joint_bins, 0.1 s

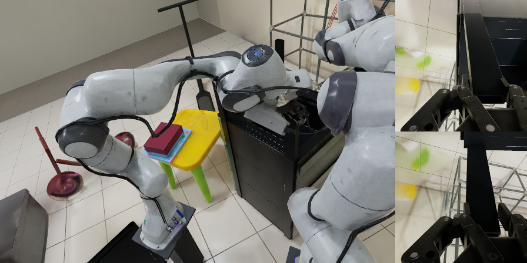R joints -48 12 55 -100 -30 128 41, 702 -312 897, 41 -20 -89, 40 92 -2, 43. L joints -16 -21 -39 -127 2 133 -36, 331 -148 896, 42 -17 -89, 38 93 0, 44. Camera -301 -276 1455, 57 50 -65, 47 -85 -23

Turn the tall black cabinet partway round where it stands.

129 129 128 129 127 128 128 8 129 129 127 130 129 127 126 11
